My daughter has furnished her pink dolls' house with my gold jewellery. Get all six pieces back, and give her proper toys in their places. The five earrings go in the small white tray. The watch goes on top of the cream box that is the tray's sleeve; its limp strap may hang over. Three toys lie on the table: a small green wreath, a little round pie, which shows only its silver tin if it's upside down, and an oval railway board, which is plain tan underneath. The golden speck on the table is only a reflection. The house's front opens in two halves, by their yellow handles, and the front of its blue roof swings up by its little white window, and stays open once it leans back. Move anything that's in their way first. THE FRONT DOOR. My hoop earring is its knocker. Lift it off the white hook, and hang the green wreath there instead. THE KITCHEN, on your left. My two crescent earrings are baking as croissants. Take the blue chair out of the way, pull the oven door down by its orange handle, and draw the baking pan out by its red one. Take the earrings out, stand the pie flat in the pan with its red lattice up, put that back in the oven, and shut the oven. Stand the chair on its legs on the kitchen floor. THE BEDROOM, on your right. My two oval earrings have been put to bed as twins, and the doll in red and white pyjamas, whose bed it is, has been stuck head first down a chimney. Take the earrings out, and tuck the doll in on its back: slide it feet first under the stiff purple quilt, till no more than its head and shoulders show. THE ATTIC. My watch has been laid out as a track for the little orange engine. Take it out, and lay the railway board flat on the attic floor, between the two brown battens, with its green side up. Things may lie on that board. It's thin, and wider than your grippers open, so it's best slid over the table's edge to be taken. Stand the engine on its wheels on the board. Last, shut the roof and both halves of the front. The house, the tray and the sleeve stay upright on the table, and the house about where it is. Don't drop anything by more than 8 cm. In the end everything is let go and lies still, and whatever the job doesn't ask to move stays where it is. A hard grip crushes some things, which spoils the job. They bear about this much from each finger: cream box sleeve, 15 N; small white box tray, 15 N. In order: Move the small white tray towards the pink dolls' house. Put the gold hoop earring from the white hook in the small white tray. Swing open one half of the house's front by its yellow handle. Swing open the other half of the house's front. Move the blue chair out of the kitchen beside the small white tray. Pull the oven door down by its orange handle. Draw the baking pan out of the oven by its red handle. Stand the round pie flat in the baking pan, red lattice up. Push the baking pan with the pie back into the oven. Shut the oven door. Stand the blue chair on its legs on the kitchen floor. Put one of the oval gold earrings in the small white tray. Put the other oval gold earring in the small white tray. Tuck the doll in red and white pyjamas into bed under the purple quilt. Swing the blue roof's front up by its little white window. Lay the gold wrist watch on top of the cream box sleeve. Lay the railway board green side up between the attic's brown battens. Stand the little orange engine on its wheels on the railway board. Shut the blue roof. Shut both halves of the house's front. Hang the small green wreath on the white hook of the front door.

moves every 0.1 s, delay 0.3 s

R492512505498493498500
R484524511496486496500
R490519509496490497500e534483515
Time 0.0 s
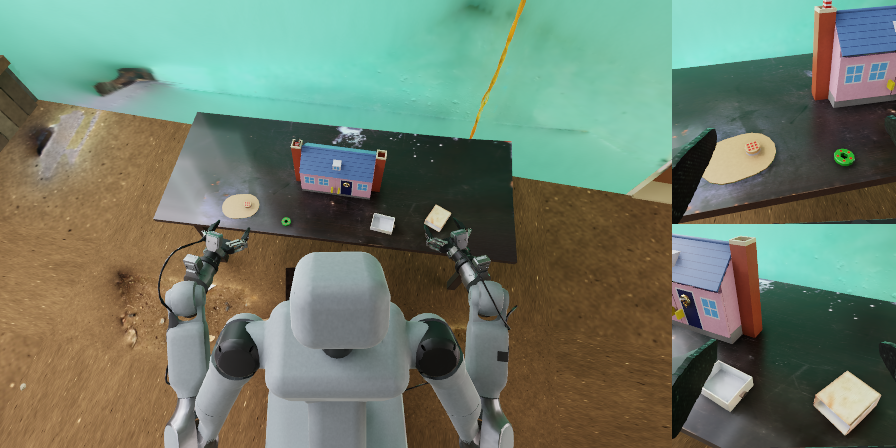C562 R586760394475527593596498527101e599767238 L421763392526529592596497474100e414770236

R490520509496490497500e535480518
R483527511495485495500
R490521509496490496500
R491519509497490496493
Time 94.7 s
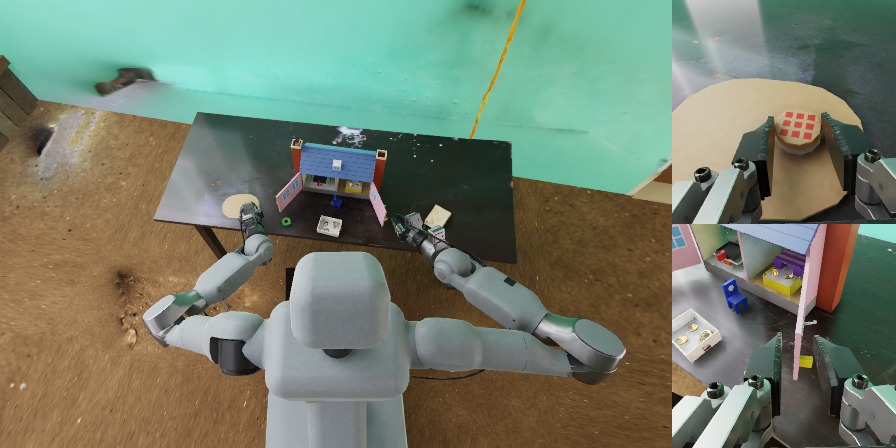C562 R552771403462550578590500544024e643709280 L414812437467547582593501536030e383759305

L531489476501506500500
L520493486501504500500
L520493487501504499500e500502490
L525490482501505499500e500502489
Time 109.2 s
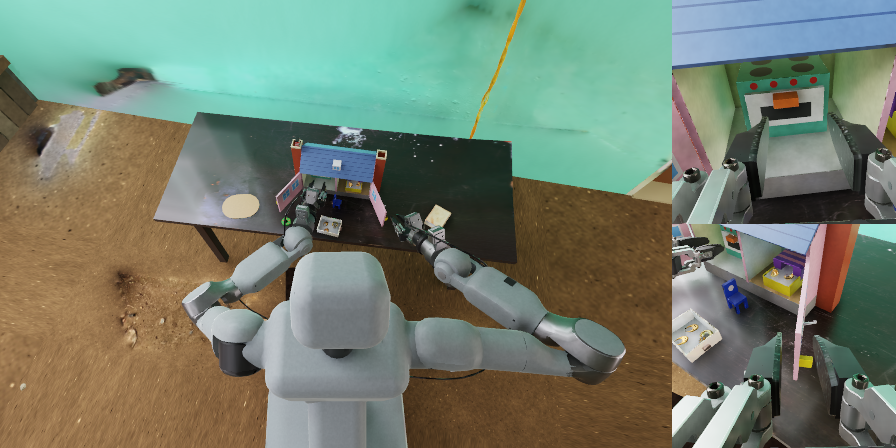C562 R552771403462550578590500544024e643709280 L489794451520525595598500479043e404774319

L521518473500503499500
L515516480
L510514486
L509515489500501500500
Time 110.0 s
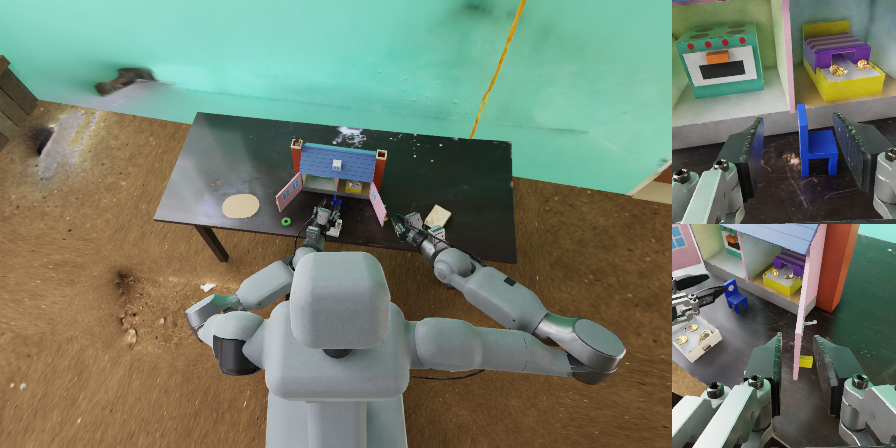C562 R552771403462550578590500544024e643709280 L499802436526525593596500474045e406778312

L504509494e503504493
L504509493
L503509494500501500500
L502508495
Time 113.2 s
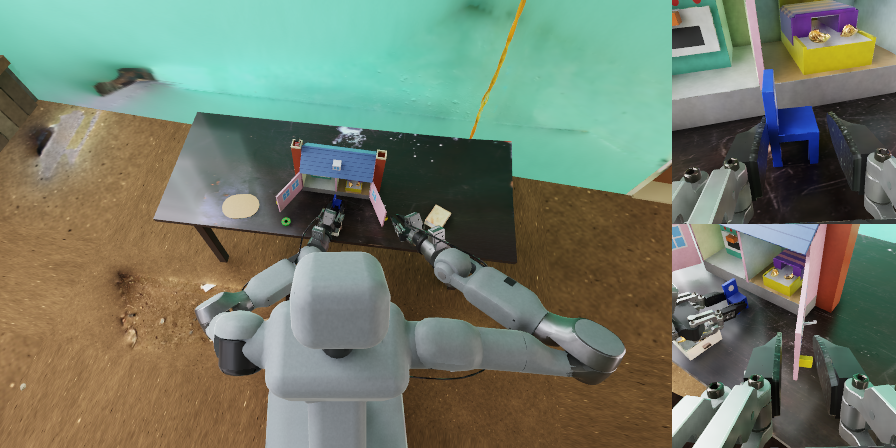C562 R552771403462550578590500544024e643709280 L506812441531526592595500468031e412780315

L499499501500500500494
L500499500500500500494
L500499500500500500504
hold
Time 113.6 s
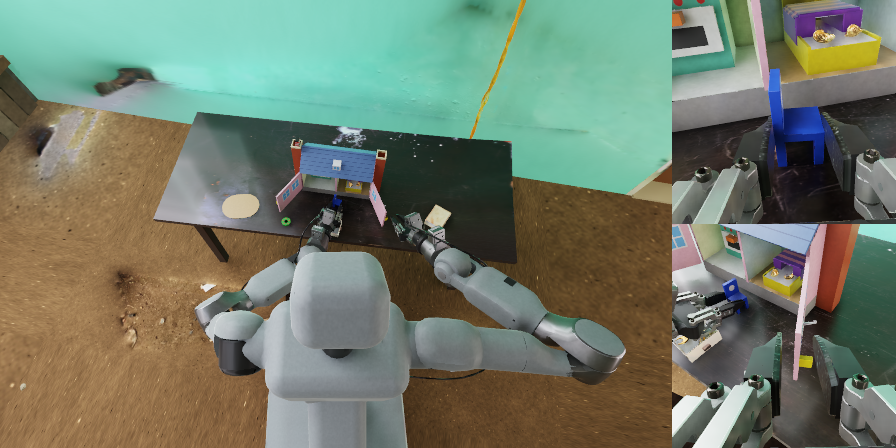C562 R552771403462550578590500544024e643709280 L505812441530526592595500469030e411780315

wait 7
L491486506500497500500
L483473512500494500500
L477471519501491499500
L476481520501491499500
L481491516500493500500
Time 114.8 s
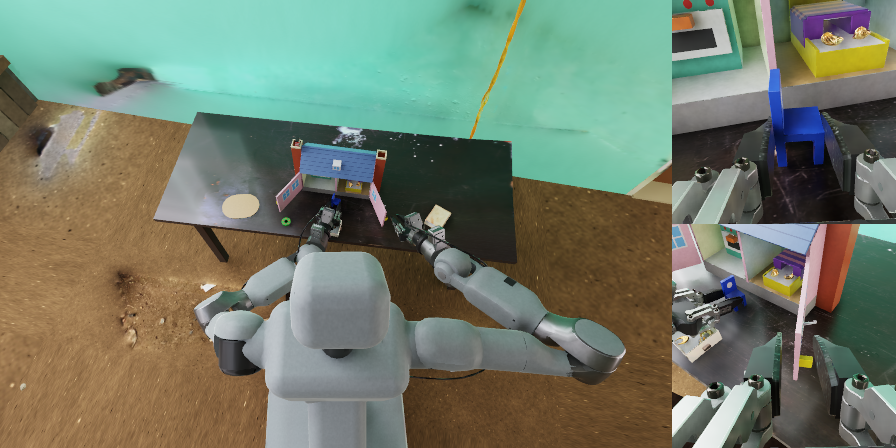C562 R552771403462550578590500544024e643709280 L500806445524527593597500475030e411779316

L489496517500495500500
L497499518e513504507
L499500517e513504507
L498501511500499500500
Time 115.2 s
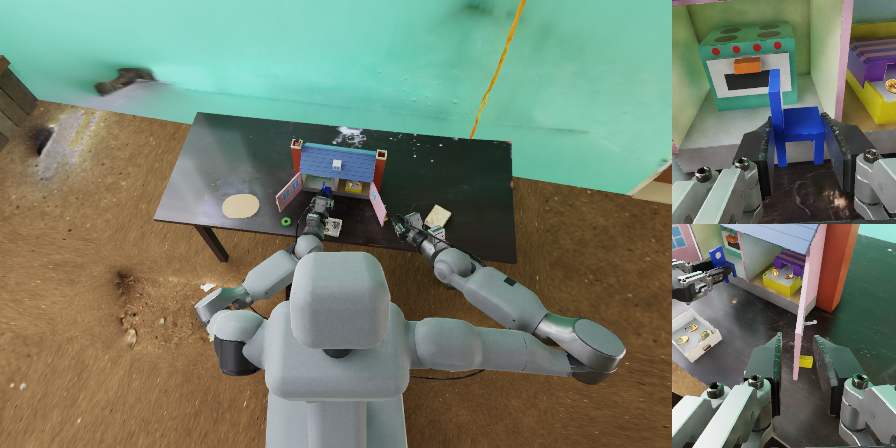C562 R552771403462550578590500544024e643709280 L493801452516526595599500483030e413779319

L500502509
L503503509
L503503508
L503503507
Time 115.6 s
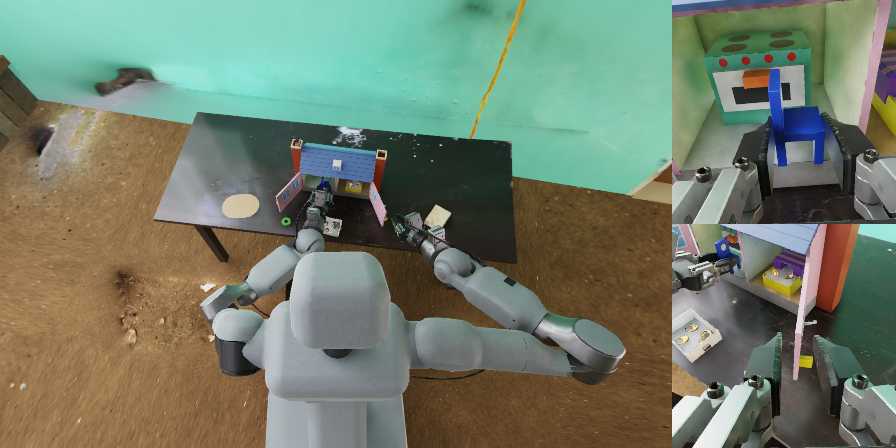C562 R552771403462550578590500544024e643709280 L493802457515526595599500485030e416780321

L503503507
L503502507
L503503504
L503504501
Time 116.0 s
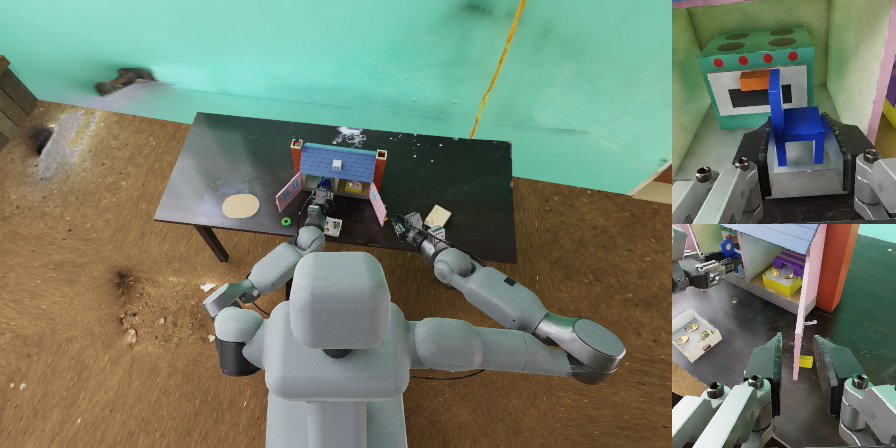C562 R552771403462550578590500544024e643709280 L493803460514526595599500485030e418780322

L503503499500500499514
L502502499499500500511
L502502499499500500507
L502501499
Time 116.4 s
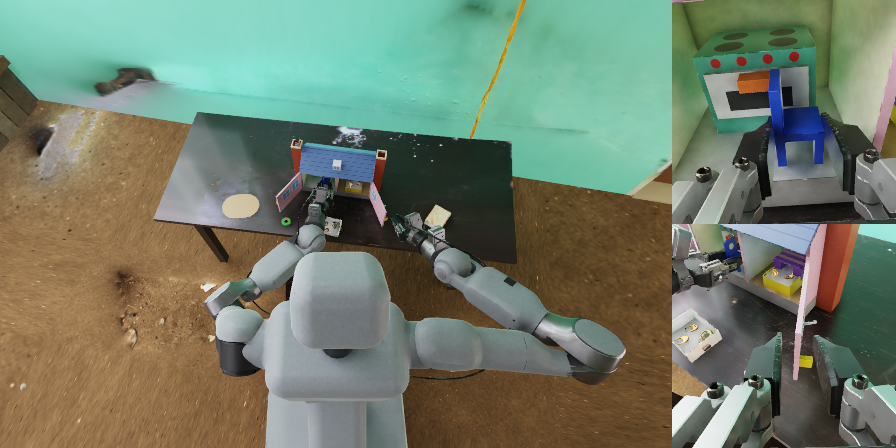C562 R552771403462550578590500544024e643709280 L493803461514526596599500485032e419780323

L502501499
L502501499
L502501499
hold
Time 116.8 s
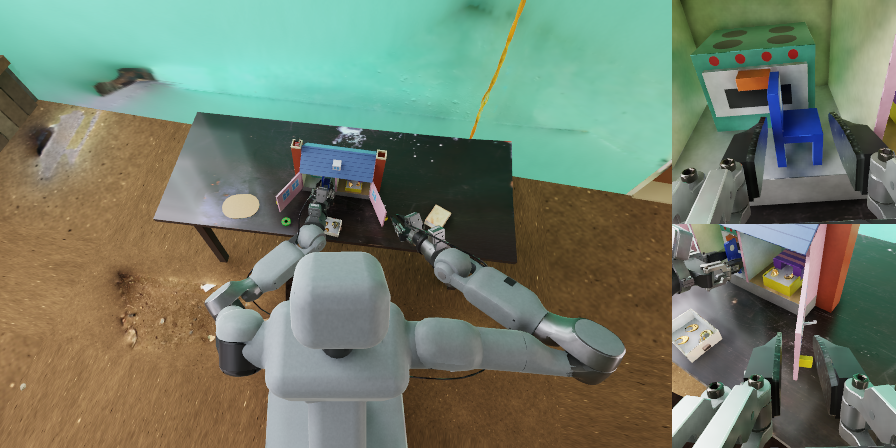C562 R552771403462550578590500544024e643709280 L493803461514526595599500485040e419780323

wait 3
R492503512500503500500 L498497485
R483506523500506500500 L495492472
R476509525500505500500 L494489465500502500500
R486507514 L497492479
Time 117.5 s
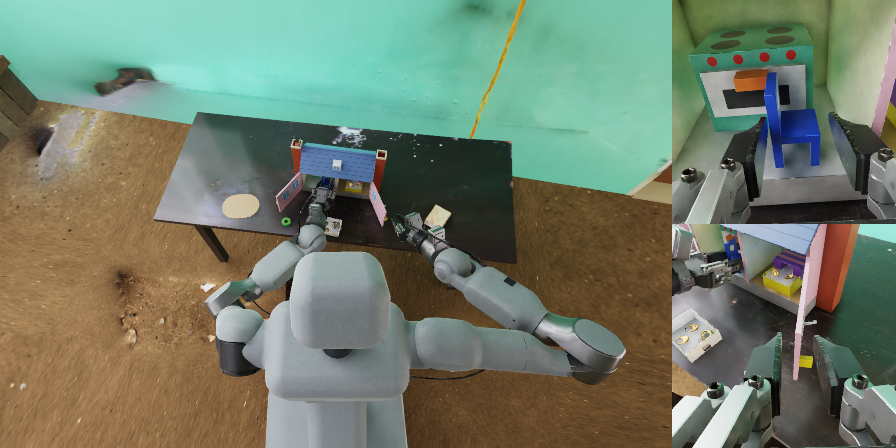C562 R552771405464550579591500542024e643709285 L493803459514526595599500485040e417780322

R487509514499503499500 L490487484499504500500
R484512522499507500500 L482481483498506501500
R476513525500506500500 L475475481498506502500e465484480
R479514525500506499500 L477474482498508501500e466481481
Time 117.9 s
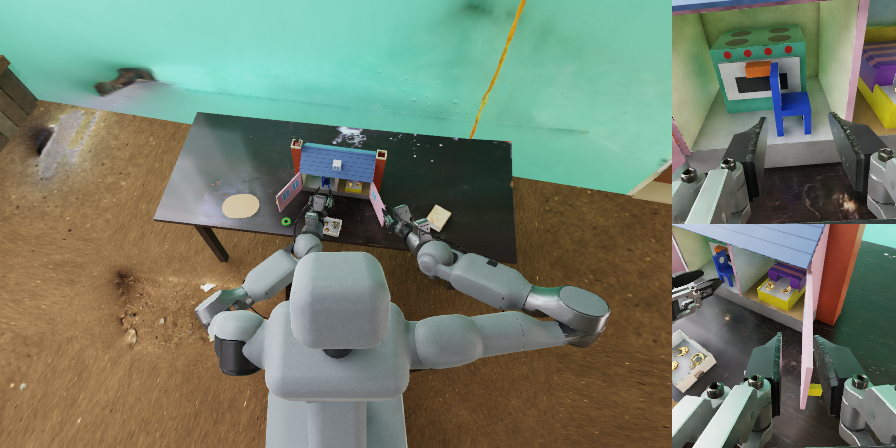C562 R545773413469550581594500535024e641708305 L492800448518528594598500481040e409778315

R480515525500506500500e477516546 L476473485498509501500
R480515526500506500500e476520541 L471473487498508502500
R488511516499504500500 L483481493499505501500
R488511515500504500500 L482483493499505502500
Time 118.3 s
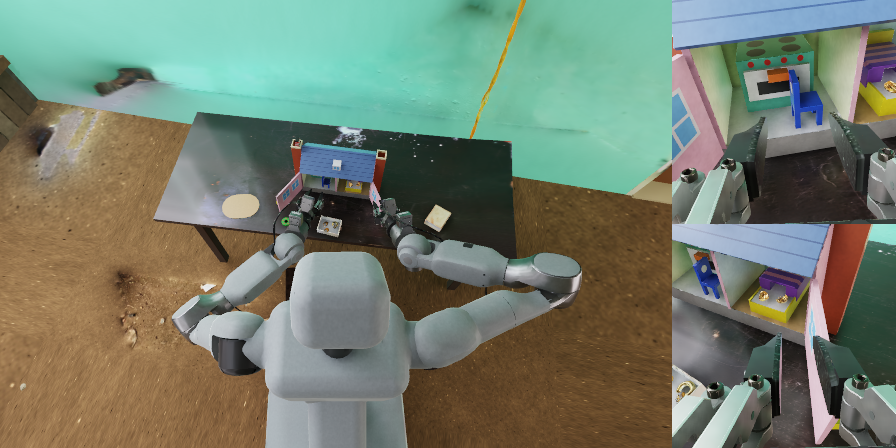C562 R536779425478550584597499526024e633711326 L480791441529533590595501469040e395770309

R486515521500506500500 L479482487497509502500
R479519523500506500500 L468475488498509502500
R490511516500504500500 L480482494500505502500
R490514515499504500500 L480485493499505502500
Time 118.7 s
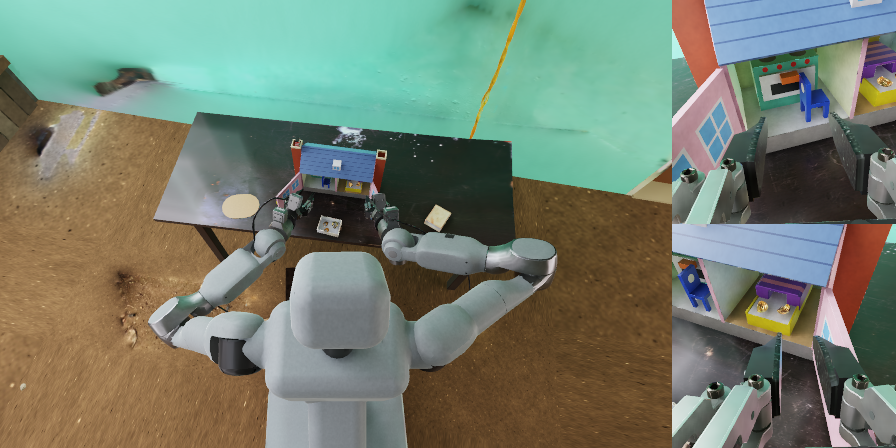C562 R531783432483550585598500520024e626716337 L474786436537537585592501460040e385761305

R487518520500506500500 L477486486497508501500
R480521523500506500500e468525523 L465481487498508503500
R491514514500504500500e482518511 L479488492499505502500
R492514515500505500500 L478490492499505502500
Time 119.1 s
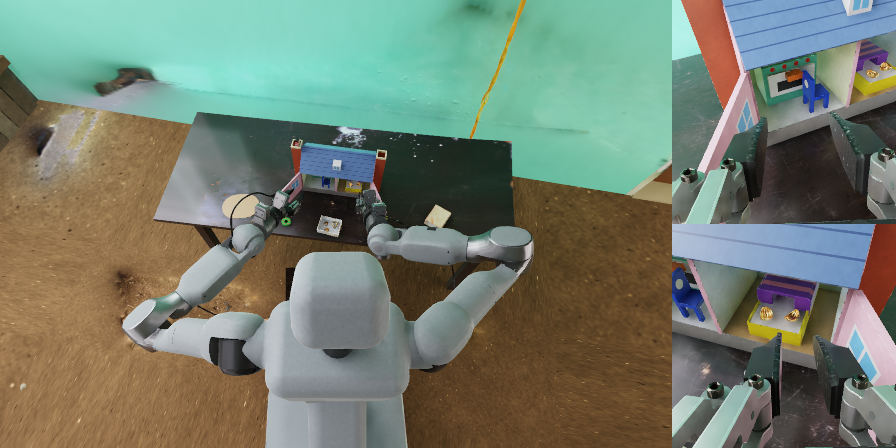C562 R525789439489550586599500513024e617721347 L465780432545541580587501451040e376749300

R488519519500506500500 L475490486497508501500
R482521520500506500500 L465488488497507503500
R492515514500505500500 L476492493499504502500
R498507506e493509501 L481494494499503501500
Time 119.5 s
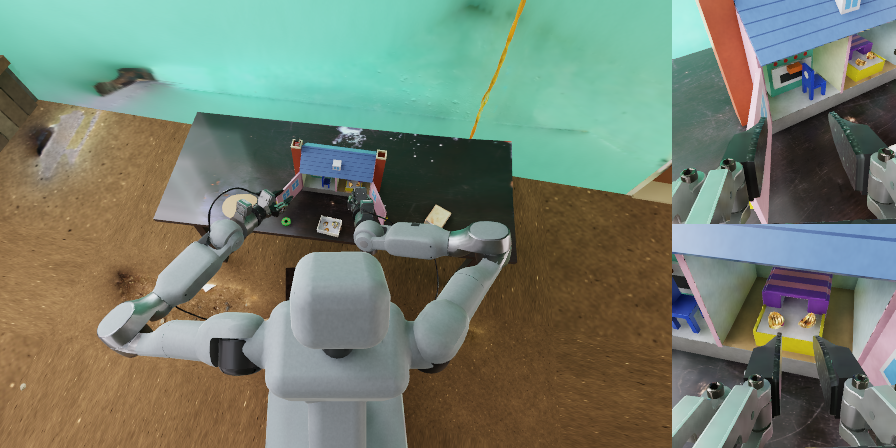C562 R520795446495550587600500506024e608727354 L456775427552544573581500442040e369736295

R502502502 L484496491498505501500
L481494495499504502500
L485495497
L488494497500502501500
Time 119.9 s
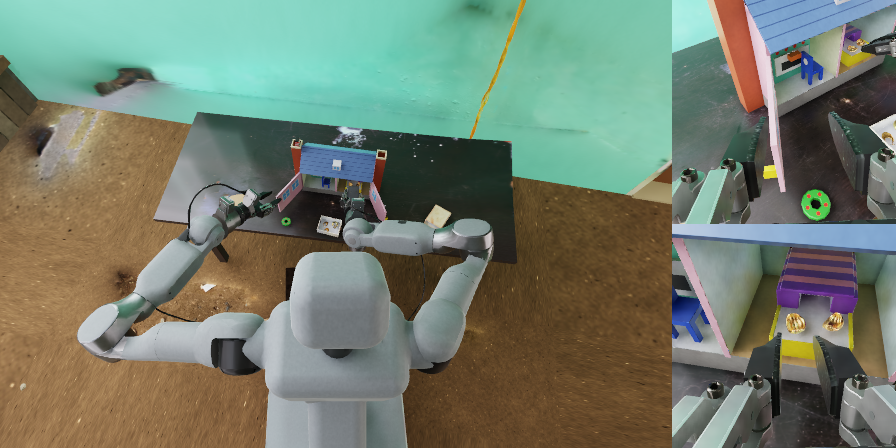C562 R518799450498550587600500502024e601731358 L448773423557548567577500436040e366726291

L491496496
L490496498500502501500
L492496498
L491496499500501501500
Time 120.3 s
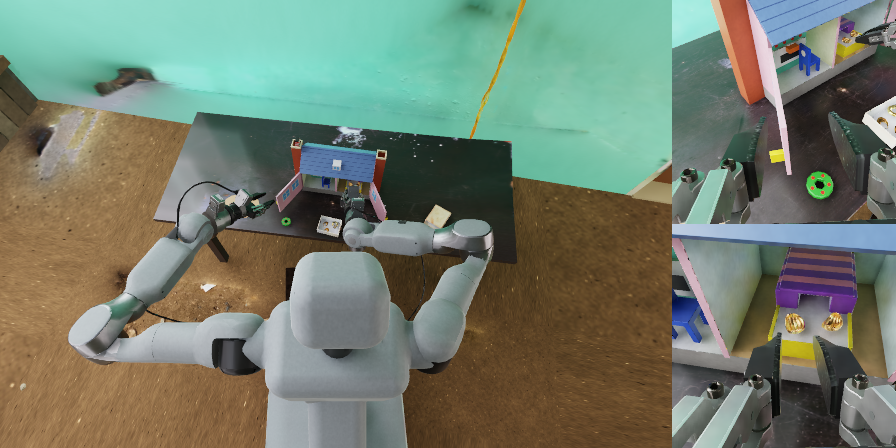C562 R518799450498550587600500502024e601731357 L444772421559549564574500433040e365721289

L492496498500502500500
L494497499
L495497501
L499498501
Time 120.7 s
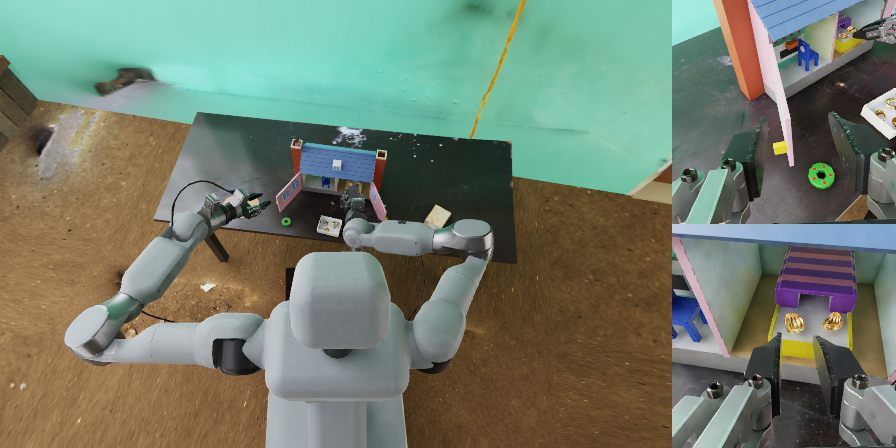C562 R518799450498550587600500502024e601731357 L442772419560550562572499431040e365719288

L499498501
L499498501
L499498501
L499498500
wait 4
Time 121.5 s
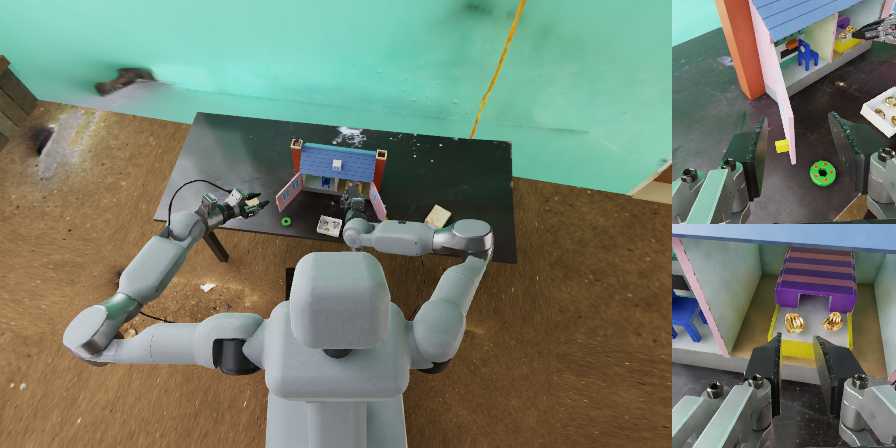C562 R518799450498550587600500502024e601732357 L440771420560550563572500431040e364718288

R500504506
R499507511
R498507511
R498505509
R499505507
R498504506
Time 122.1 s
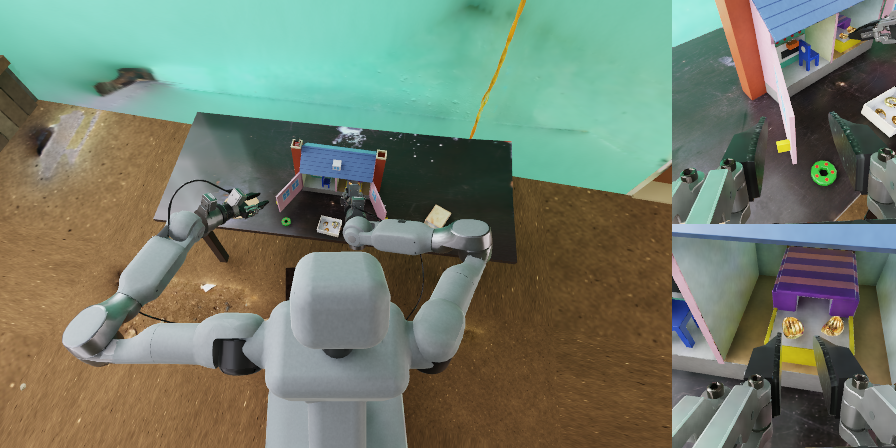C562 R518801453499549587600500502024e600732358 L440771420560550563572500431040e364718288

R498505506
R498504505
R499504504
R497503503
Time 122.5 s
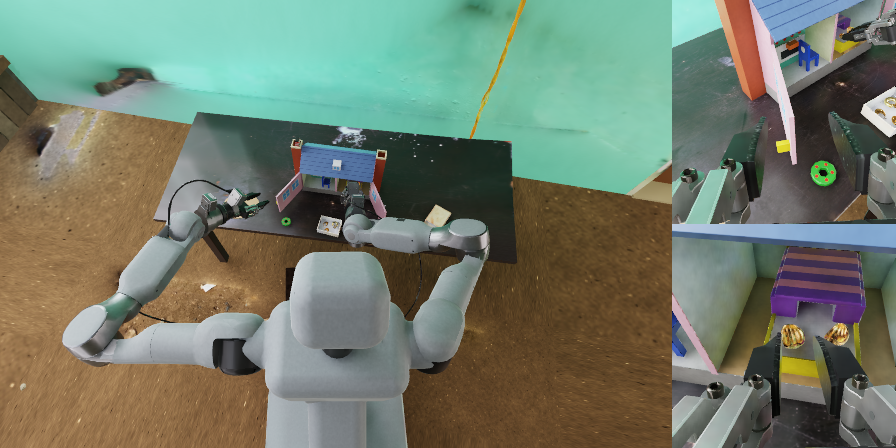C562 R518802456499549587600500502024e599733358 L440771420560550563572500431040e364718288

R498503501499499500494
R498502500499499500494
R499502499499500500488
R500502499499500500490
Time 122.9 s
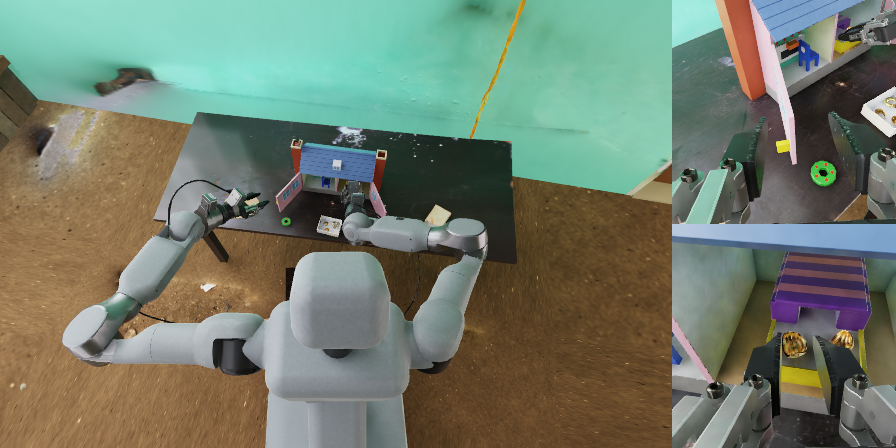C562 R518803458498549587600500502022e598733359 L441771420560550563572500431040e364718288

R501502499499500500491
R501502499499500500492
R501502499499500500495
R501502499500500500495
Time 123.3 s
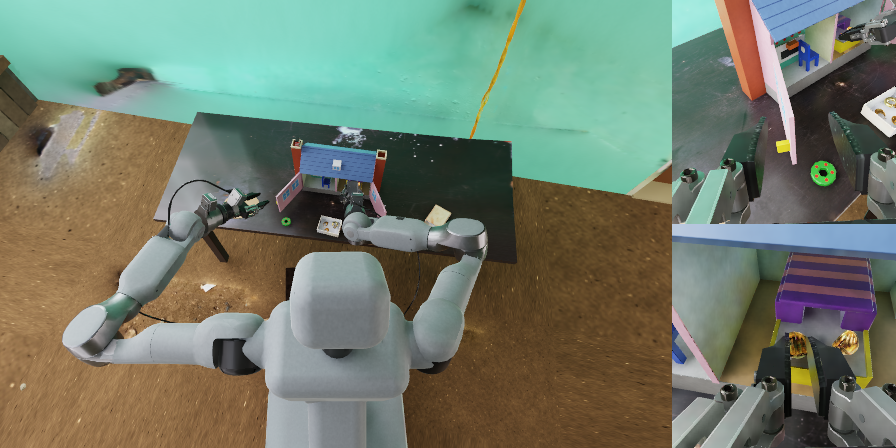C562 R517803458498550587600500502014e598733359 L441771420560550563572500431040e364718288

R501502499500500500504
R501502499
hold
hold
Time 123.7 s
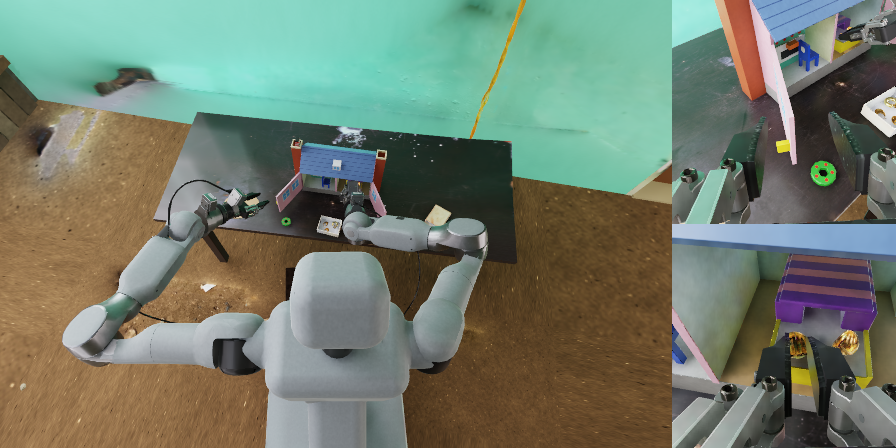C562 R517803458498550587600500502014e598733359 L441771420560550563572500431040e364718288

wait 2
R499496486
R497491472
R490487466
R481489467498492500500
R478494468496486499500e517498490
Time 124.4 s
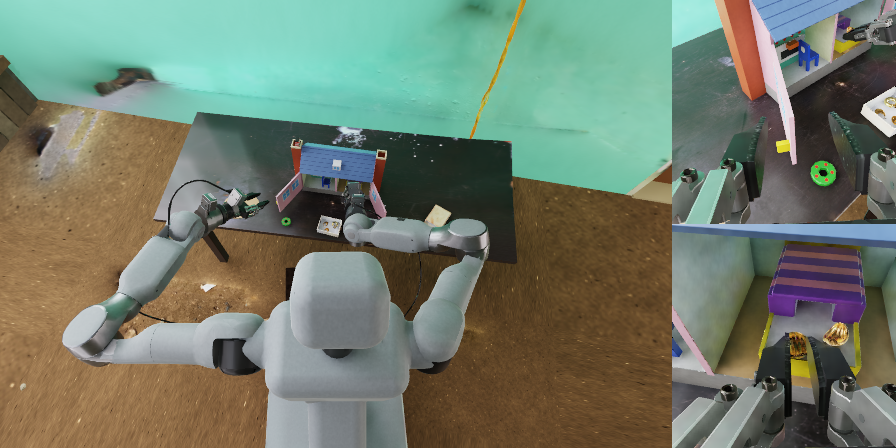C562 R519803452500551586600499501014e600733358 L441771420560550563572500431040e364718288

R484495479498489499500e514500491
R482497481497488500500
R477498478495484499500
R479497477495483499500
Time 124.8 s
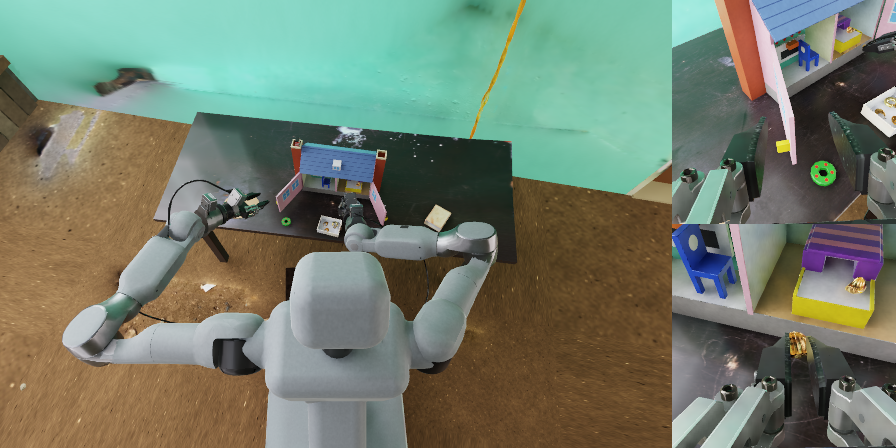C562 R513802440490555583599497514014e605731355 L441771420560550563572500431040e364718288

R476497476496482499500
R478499476496482498500
R477498477495482498500
R479497479496484498500e505495497
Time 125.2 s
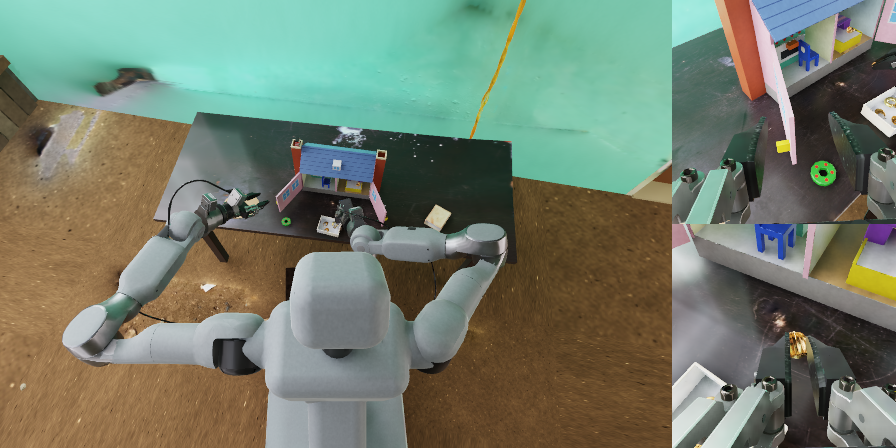C562 R504805430472563573593498537014e609728353 L441771420560550563572500431040e364718288

R481497483497486499500e503498498
R484497487497489500500
R489501496499494500500
R492503502501497500500
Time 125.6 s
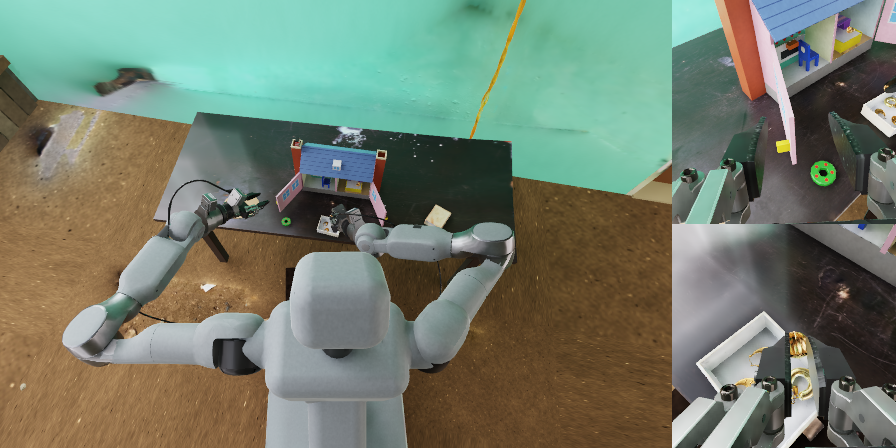C562 R496807419458569559581499558014e611725352 L441771420560550563572500431040e364718288

R492506500501497500500
R493505500500497500500
R494504501
R494502502501498500500
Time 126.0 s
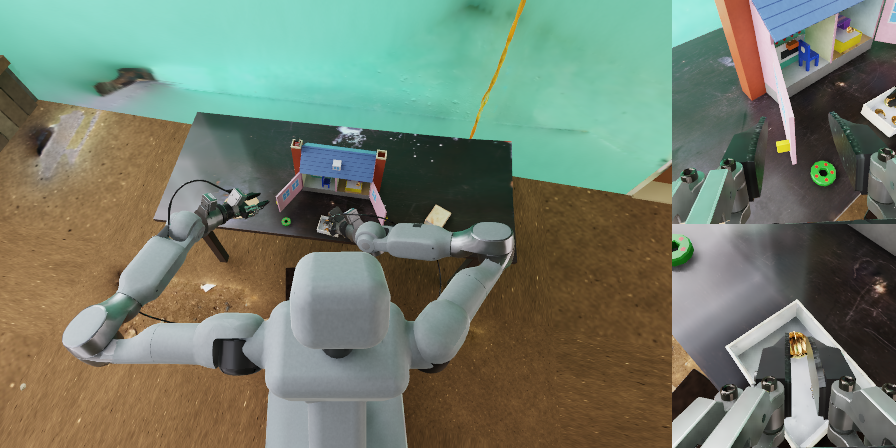C562 R493810418455571555577500563014e611725352 L441771420560550563572500431040e364718288

R493503500
R494501501500498501500
R494500501
R496499504
